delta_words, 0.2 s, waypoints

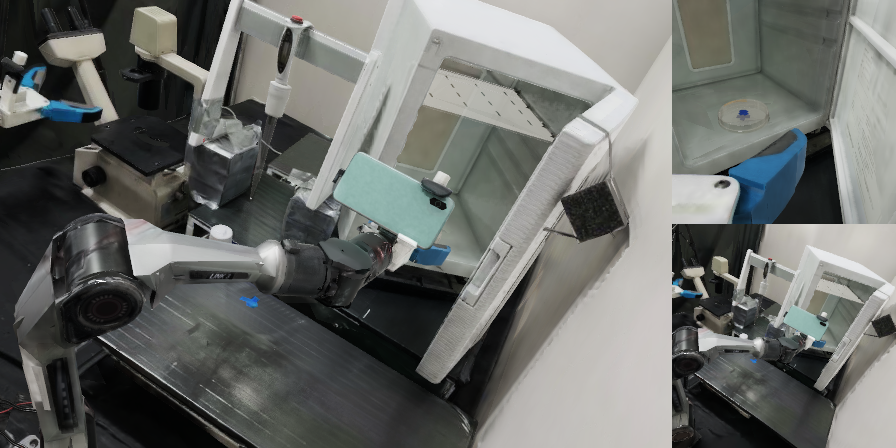R 268 458 731, 56 19 81, 82 0 -57, 113. Camera 631, 16 54 83, 96 -29 0

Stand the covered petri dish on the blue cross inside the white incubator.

done
